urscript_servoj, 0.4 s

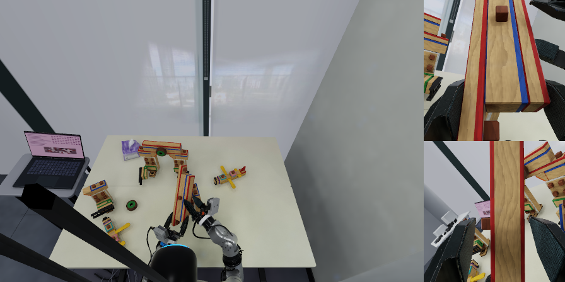R joints -31 -11 -4 -35 81 47 -25, 323 -13 244, 77 63 9, 54 -58 -61, 49. L joints 0 12 -20 -30 -25 0 -2, 290 30 173, 85 -42 32, -51 -80 31, 64. Camera -62 -68 1000, 68 -4 -73, -3 -100 2
servoj([-0.5477, -0.1979, -0.0713, -0.6022, 1.4098, 0.8192, -0.4422]) # right
rq_move(102) # right
servoj([0.0049, 0.2048, -0.3542, -0.5255, -0.4397, -0.0068, -0.0369]) # left
rq_move(57) # left

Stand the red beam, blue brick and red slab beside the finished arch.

servoj([-0.4853, -0.2334, -0.1222, -0.6780, 1.4947, 0.8421, -0.4671]) # right
rq_move(185) # left
